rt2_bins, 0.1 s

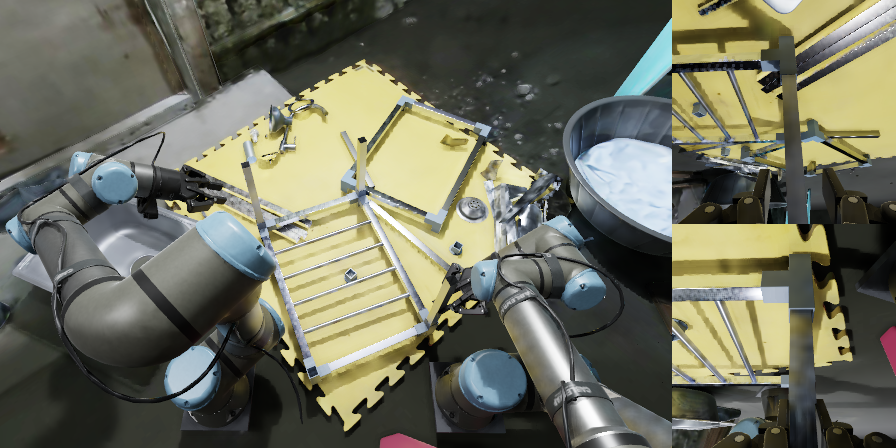R 171 -232 182, -28 72 -64, -93 -37 0, 21. L 443 315 253, 27 -71 -65, 93 36 1, 42. Camera -161 -1 1072, 53 2 -85, 1 -100 -1

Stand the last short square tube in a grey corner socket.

0 129 128 130 128 128 128 254 128 128 128 128 128 128 134
